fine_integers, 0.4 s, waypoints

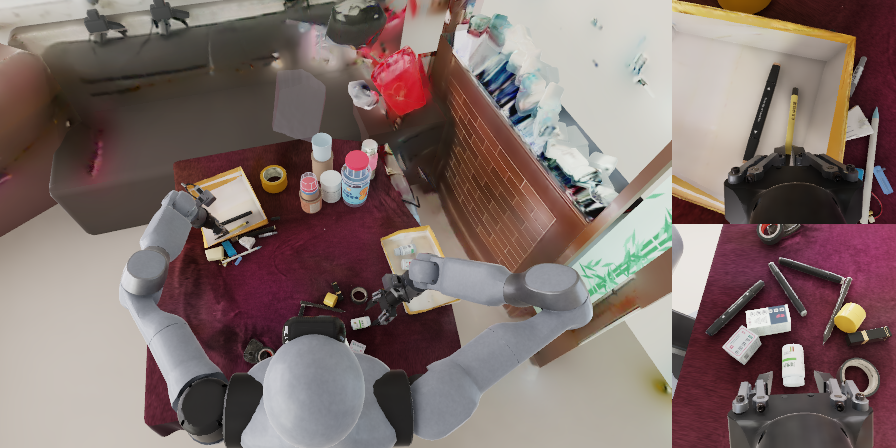R 326 -150 62, -10 49 -87, 98 19 -1, 54. L 687 355 19, 25 -27 -93, -75 -67 -1, 9. Camera -128 -25 1313, 54 -2 -84, -3 -100 0
32617,-15009,6158,-17160,-20821,-4535,5430,68721,35471,1934,26908,-12047,5207,887

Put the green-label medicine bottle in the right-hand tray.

32373,-13574,3689,-17085,-20910,-4558,5442,68716,35500,1933,26907,-12064,5210,2572
